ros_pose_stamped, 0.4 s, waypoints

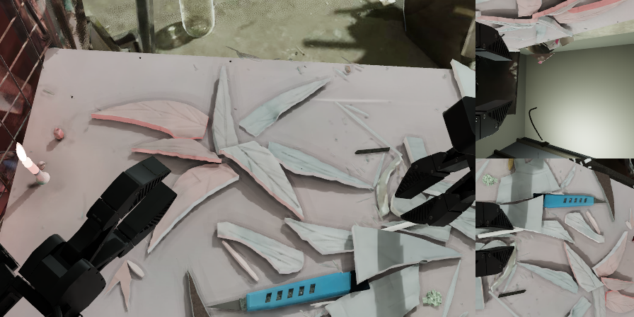R 451 -158 60, -11 45 -89, 98 19 -3, 26. L 415 152 165, 81 -59 -2, 2 1 100, 61. Camera 156 46 777, 43 3 -90, 7 -100 0
right_pose: {position: {x: 0.4507, y: -0.1584, z: 0.0603}, orientation: {x: -0.620, y: -0.748, z: -0.142, w: 0.193}}
right_gripper: {position: 0.0256}
left_pose: {position: {x: 0.4147, y: 0.1518, z: 0.1651}, orientation: {x: 0.632, y: 0.329, z: 0.311, w: 0.629}}
left_gripper: {position: 0.0607}

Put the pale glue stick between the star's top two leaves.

right_pose: {position: {x: 0.4503, y: -0.1871, z: 0.0577}, orientation: {x: -0.552, y: -0.793, z: -0.146, w: 0.212}}
right_gripper: {position: 0.0200}
left_pose: {position: {x: 0.4148, y: 0.1515, z: 0.1653}, orientation: {x: 0.633, y: 0.329, z: 0.311, w: 0.628}}
left_gripper: {position: 0.0621}
